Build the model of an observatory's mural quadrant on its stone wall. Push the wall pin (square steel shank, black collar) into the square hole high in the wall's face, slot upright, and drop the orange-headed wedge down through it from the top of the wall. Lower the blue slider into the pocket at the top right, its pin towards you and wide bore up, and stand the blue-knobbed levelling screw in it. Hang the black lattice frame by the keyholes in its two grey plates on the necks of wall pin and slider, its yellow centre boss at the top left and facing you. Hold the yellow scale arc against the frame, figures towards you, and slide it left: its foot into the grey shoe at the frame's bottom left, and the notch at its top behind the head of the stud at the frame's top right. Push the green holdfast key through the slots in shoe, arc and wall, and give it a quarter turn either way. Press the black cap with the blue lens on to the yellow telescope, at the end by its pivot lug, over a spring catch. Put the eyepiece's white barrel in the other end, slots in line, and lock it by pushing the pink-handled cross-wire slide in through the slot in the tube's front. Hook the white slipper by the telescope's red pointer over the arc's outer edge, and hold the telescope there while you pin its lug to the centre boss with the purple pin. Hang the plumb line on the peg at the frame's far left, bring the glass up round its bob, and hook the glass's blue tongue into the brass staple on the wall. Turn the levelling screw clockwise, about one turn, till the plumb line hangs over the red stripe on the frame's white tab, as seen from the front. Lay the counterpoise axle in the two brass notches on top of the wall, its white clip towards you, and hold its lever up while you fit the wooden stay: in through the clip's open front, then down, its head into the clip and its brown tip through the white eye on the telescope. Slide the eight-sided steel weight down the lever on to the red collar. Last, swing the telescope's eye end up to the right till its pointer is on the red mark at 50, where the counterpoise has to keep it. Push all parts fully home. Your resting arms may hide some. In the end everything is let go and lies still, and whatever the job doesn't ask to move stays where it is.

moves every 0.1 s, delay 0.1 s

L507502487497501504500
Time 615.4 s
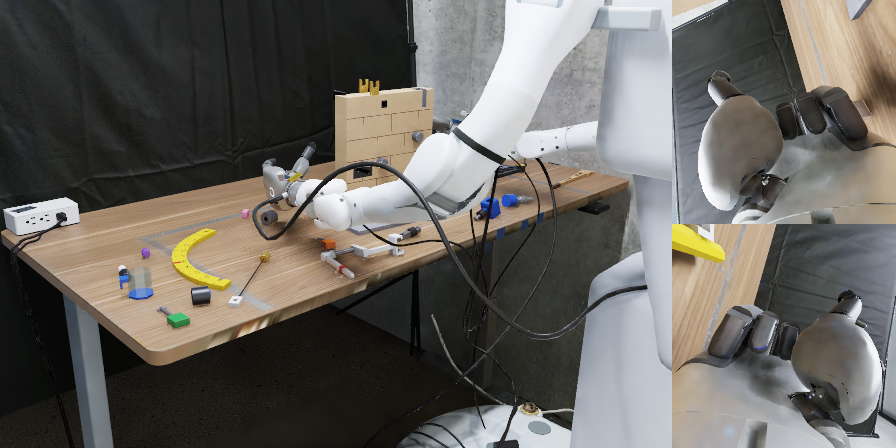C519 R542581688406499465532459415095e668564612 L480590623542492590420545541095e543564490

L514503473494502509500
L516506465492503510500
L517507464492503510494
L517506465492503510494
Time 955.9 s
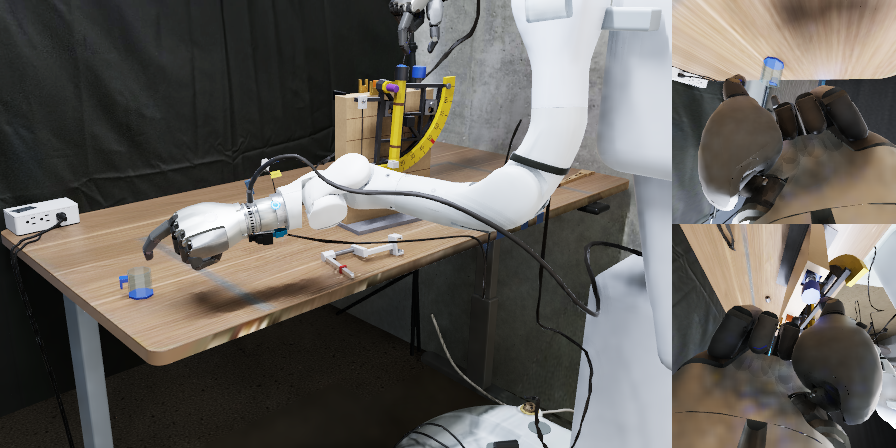C519 R547533644501600500596499529043e645493653 L427609521447577534441495420055e566573495

L492497495504495497500
L494498496504496498500
L494500495504496497500
L493499494504495497500
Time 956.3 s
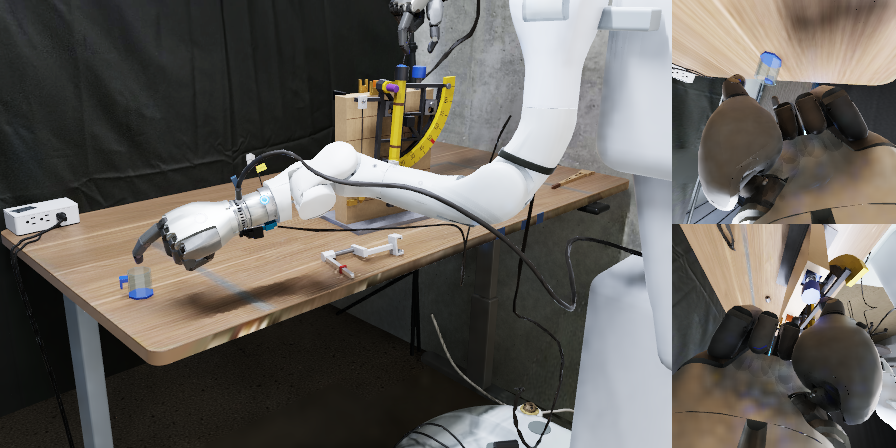C519 R547533644501600500596499529043e645493653 L424609520448578535445501417055e562573498

L493497495504495497500
L493498495504495497500
L493499496504496497500
L496498497502498499500
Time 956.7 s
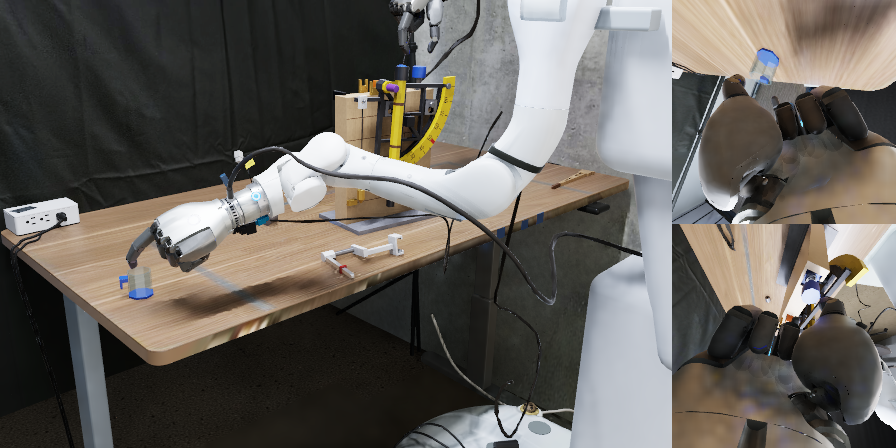C519 R547533644501600500596499529043e645493653 L422609518450579536450508414055e559572501

L498497498
L499498498
L499498498
L499498498
L499498498
L500499498
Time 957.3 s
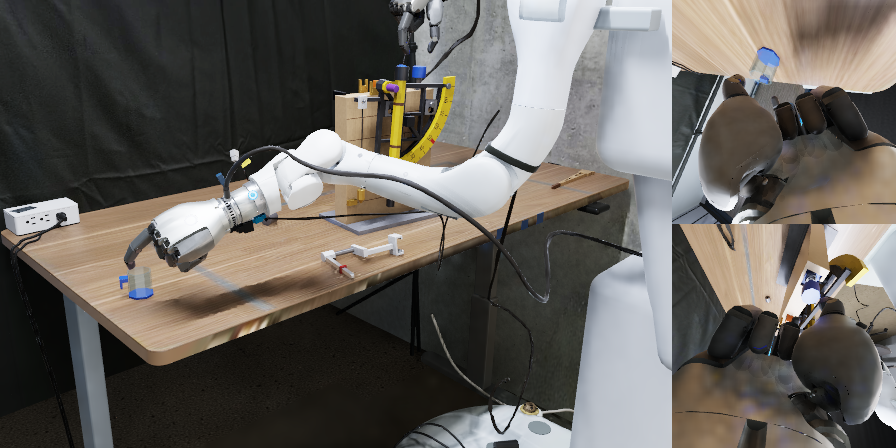C519 R547533644501600500596499529043e645493653 L422609518450578536451509413055e558572502

hold
hold
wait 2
L496511502
L493520505501499500500
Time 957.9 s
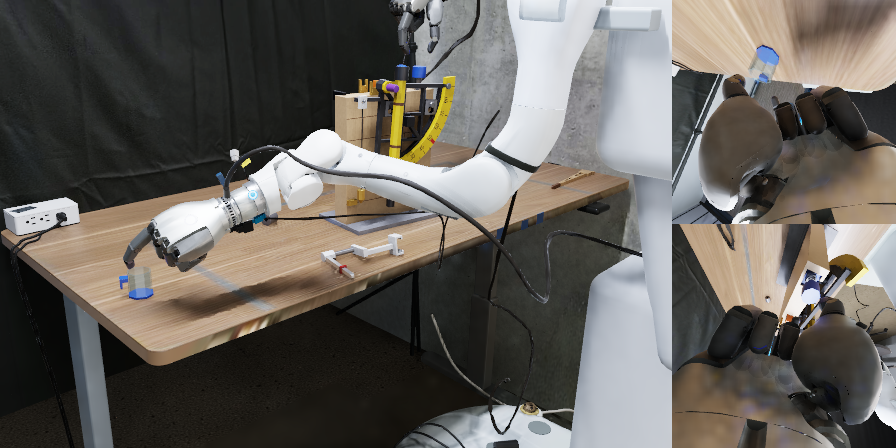C519 R547533644501600500596499529043e645493653 L421609518449578536451508413055e558571503

L495521506
L496516506
L496513505
L497512504
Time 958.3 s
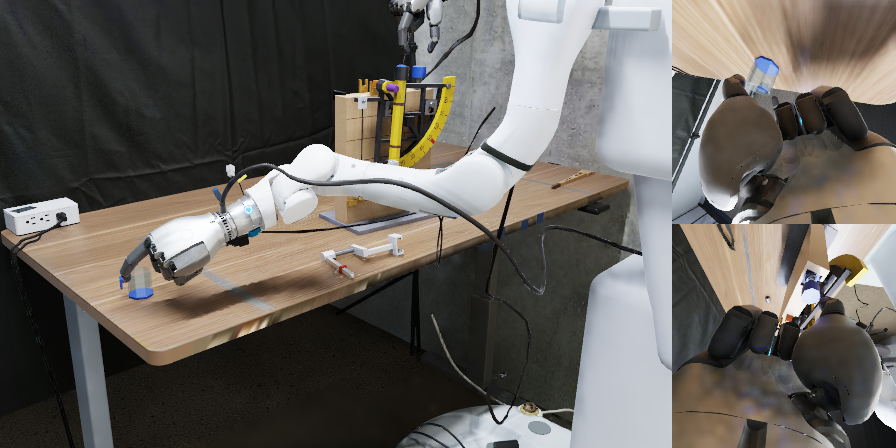C519 R547533644501600500596499529043e645493653 L419617520449578536452509413055e556571505

L498510504
L498508503
L498508503
L498508503
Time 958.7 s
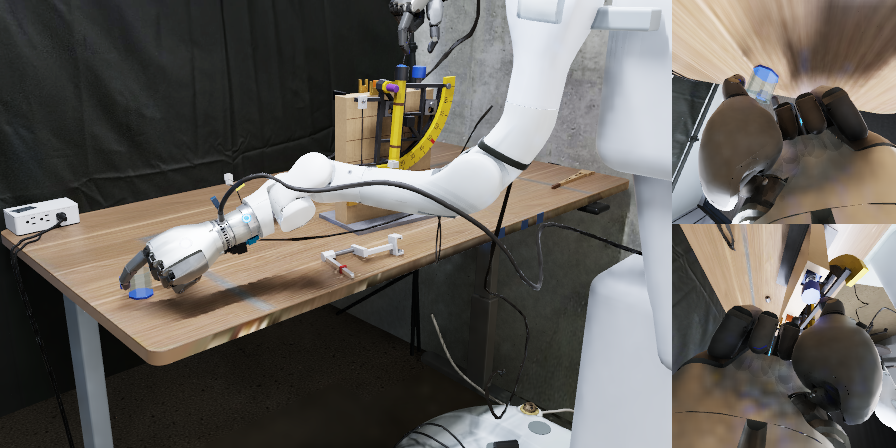C519 R547533644501600500596499529043e645493653 L418620520449578536452509413055e555570506

L498506503
L499503502
hold
L498499501500500500483
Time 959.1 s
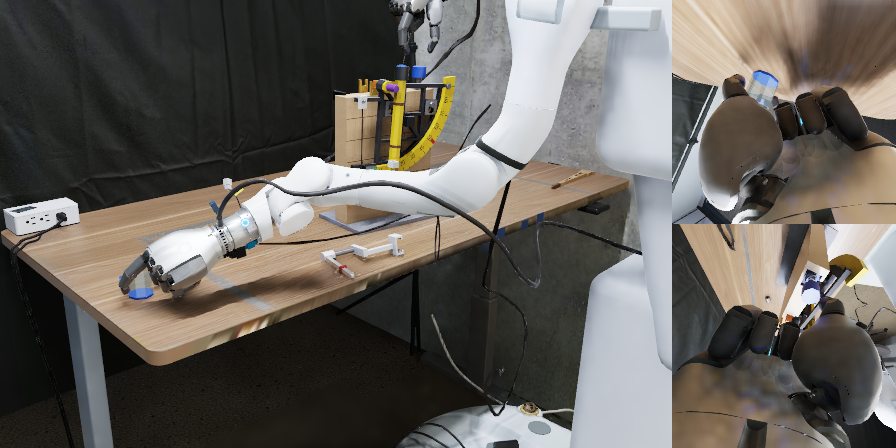C519 R547533644501600500596499529043e645493653 L417621521449578536452509413052e554570507

L497497501500500500483
L497497501500500500460
L498499502500500500461
L499500502500500500466
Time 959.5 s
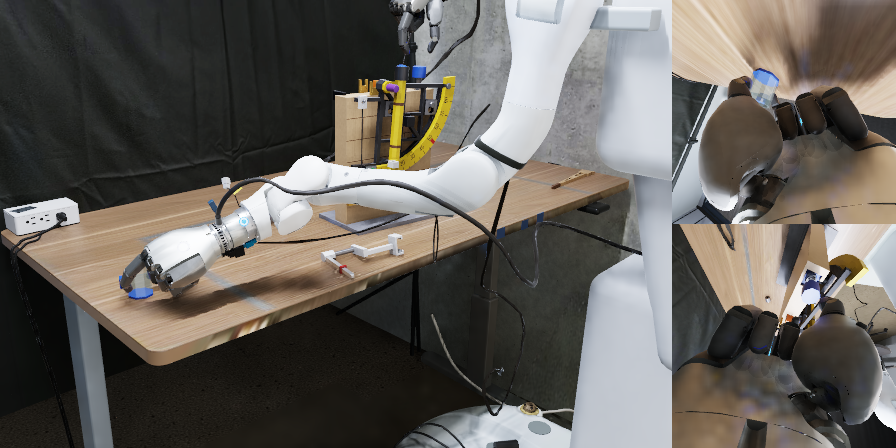C519 R547533644501600500596499529043e645493653 L417621520449578536452509413037e554570507

L500499502500500500466
L500499501500500500466
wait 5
L500486501
L501473502
L511472508500505501490
